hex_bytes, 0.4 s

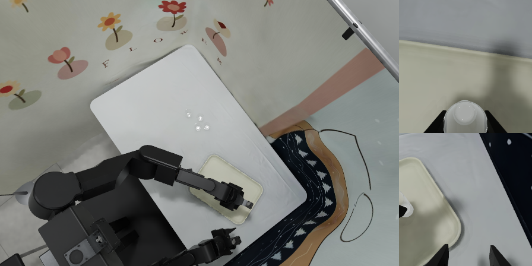R 145 1331 -189, 71 64 29, 36 3 -93, 35. L 171 1379 -58, 49 84 -23, -43 0 -90, 32. Camera 1421, 0 99 17, 100 0 0

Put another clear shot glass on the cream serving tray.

800800800800800800A3B8217E67917FE7FE819672
